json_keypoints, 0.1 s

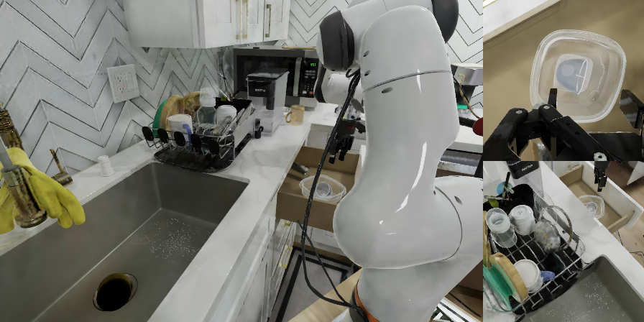R 452 -419 -32, -3 15 -99, -13 98 15, 68. Camera -103 368 426, 75 -47 -46, -53 -85 0
{"arm": {"points": [455.1, -437.3, 86.5, 457.1, -462.5, -38.7, 446.0, -376.4, -25.5]}}

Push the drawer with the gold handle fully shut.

{"arm": {"points": [420.6, -453.0, 102.9, 425.1, -466.2, -18.9, 411.0, -418.2, -14.3]}}
